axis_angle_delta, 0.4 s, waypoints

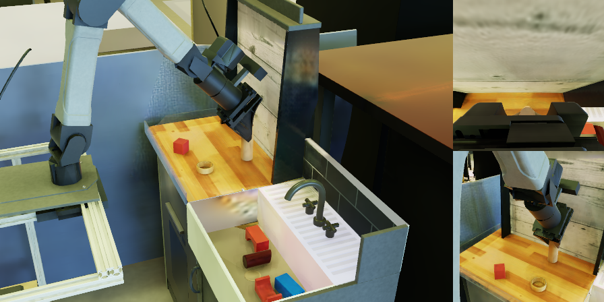R 423 63 158, 69 0 -72, 0 -100 1, 26. Camera -40 -1031 761, 31 82 -48, 93 -36 0

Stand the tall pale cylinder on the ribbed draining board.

position: -1.1 -1.1 6.5; rotation: 0.19 -0.98 0.02 4.3; gripper: 0.0
